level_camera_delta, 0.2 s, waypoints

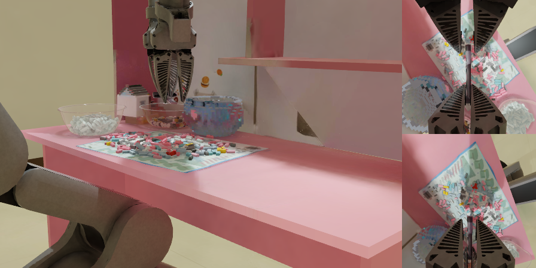R -65 130 1163, -3 98 21, -97 2 -23, 35. L -90 134 1269, 4 99 -13, -97 1 -23, 13. Camera 258, 0 19 98, 100 0 0

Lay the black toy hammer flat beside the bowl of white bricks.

R501474494500501500501 L499505502500500500487
